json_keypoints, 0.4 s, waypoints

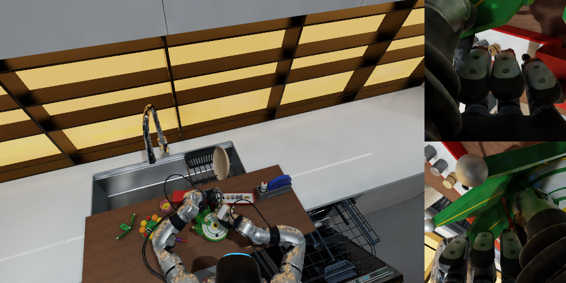R 282 25 101, 12 -1 -99, -58 -81 -6, 13, tips 15 -93 141, 11 -116 139, 12 -90 92, 28 -90 92, 44 -95 87. L 335 32 126, -48 -60 -64, 87 -27 -41, 4, tips -4 104 130, -7 119 129, 0 97 84, 14 99 85, 28 102 82. Camera -56 61 1038, 63 1 -78, 1 -100 -1
{"right": {"points": [267.5, 26.7, 220.3, 291.1, 38.5, 102.1, 272.1, 11.8, 100.2], "thumb": [14.6, -93.4, 141.0], "index": [11.1, -116.4, 138.9], "middle": [11.7, -90.4, 92.2], "ring": [28.1, -90.2, 92.3], "little": [43.8, -94.5, 87.3]}, "left": {"points": [393.0, 104.6, 202.2, 345.7, 29.4, 120.7, 325.1, 35.6, 130.3], "thumb": [-4.4, 104.3, 129.7], "index": [-6.9, 118.8, 129.2], "middle": [0.2, 97.0, 84.1], "ring": [13.6, 98.6, 84.7], "little": [28.4, 101.7, 81.8]}}

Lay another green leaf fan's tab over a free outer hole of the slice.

{"right": {"points": [266.6, 26.3, 217.5, 288.1, 35.3, 99.1, 273.0, 14.1, 97.6], "thumb": [14.3, -92.5, 141.5], "index": [11.1, -116.5, 139.0]}, "left": {"points": [394.4, 104.5, 204.6, 356.0, 26.3, 119.0, 316.4, 38.7, 137.4], "thumb": [-6.5, 97.1, 133.8], "index": [-8.2, 128.6, 133.6]}}
